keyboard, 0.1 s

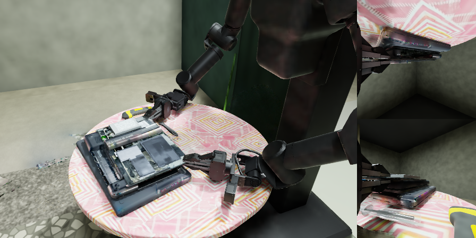R -124 569 908, -56 0 -83, 0 100 0, 8. L 31 569 647, -97 0 24, 0 -100 0, 6. Camera 636, 0 54 84, 100 0 0

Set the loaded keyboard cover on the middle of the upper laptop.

R> z10 L> r1 z13
